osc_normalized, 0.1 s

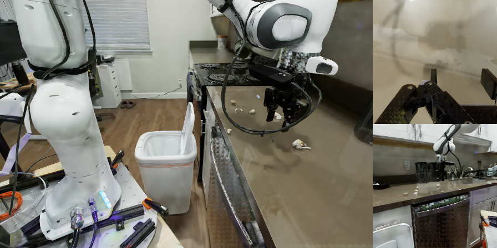R 502 -286 76, 1 3 -100, 36 93 3, 61. Camera -27 -492 350, 55 68 -49, 78 -63 0

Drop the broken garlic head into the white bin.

[0.026, -0.039, -0.015, -0.005, 0.006, -0.012, -0.39]
